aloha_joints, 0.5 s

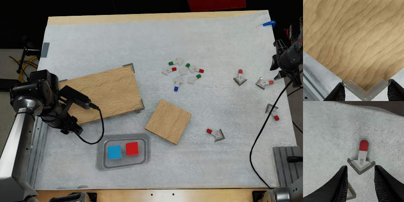R joints -11 110 -85 68 -3 53, 402 -350 77, 3 4 -100, -98 -22 -3, 29. L joints 11 79 -51 68 -2 31, 235 328 78, -1 1 -100, -50 -86 0, 44. Camera 18 48 837, 36 2 -93, -1 -100 -2
[0.187, 1.372, -0.893, 1.190, -0.040, 0.541, 0.44, -0.185, 1.916, -1.483, 1.179, -0.057, 0.922, 0.29]

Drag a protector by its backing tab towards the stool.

[0.187, 1.393, -0.865, 1.166, -0.031, 0.549, 0.00, -0.191, 1.944, -1.466, 1.144, -0.016, 1.040, 0.29]
